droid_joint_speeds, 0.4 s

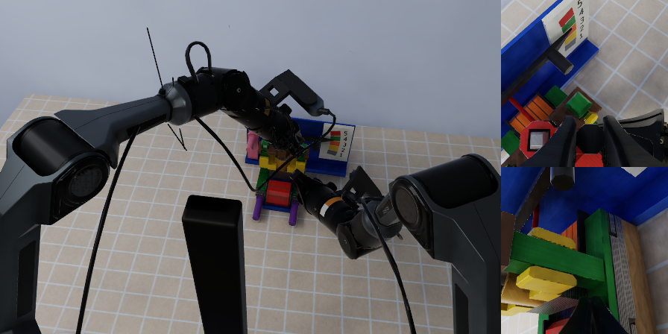R joints 29 120 -45 -3 -45 62, 416 -59 57, 77 47 -43, -5 -62 -78, 0. L joints -31 114 -95 -20 38 29, 424 -38 172, 41 -49 -77, -77 -64 -1, 14. Camera -191 -49 766, 67 10 -74, 15 -99 0

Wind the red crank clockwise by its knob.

[0.00, 0.00, 0.00, 0.00, 0.00, 0.00, 1.00, 0.11, -0.14, 0.22, -0.09, -0.10, 0.14, 1.00]
